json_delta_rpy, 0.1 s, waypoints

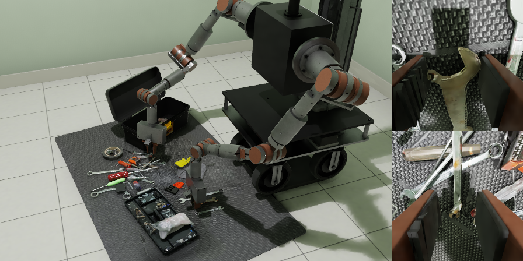R 494 -297 72, 10 9 -99, 72 -69 1, 26. L 394 90 26, 1 0 -100, 0 -100 0, 39. Camera 871 1412 1381, -28 -78 -56, -94 34 0

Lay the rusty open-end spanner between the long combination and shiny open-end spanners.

{"right": {"position": {"x": -1.9, "y": 0.9, "z": -1.2}, "rotation": {"roll": -0.1, "pitch": 0.0, "yaw": 0.0}}, "left": {"position": {"x": 0.2, "y": 0.0, "z": -4.3}, "rotation": {"roll": 0.2, "pitch": -0.2, "yaw": 0.4}, "grip": 0.00}}
